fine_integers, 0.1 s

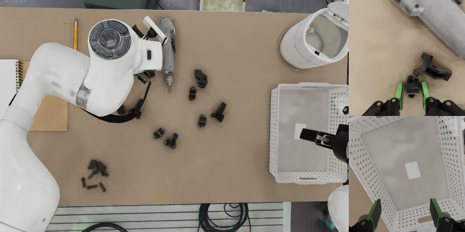R 461 -429 127, 0 0 -100, -30 -95 0, 83. L 666 78 16, 0 0 -100, -68 -73 0, 30. Camera 557 -4 803, -5 -6 -100, 0 -100 6
46146,-42863,12738,-31006,4786,-14,8290,66586,7773,1632,-29225,11496,-19,3023

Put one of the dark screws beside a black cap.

46156,-42876,12720,-31020,4801,10,8316,66071,8022,4301,-29221,11505,1,1408
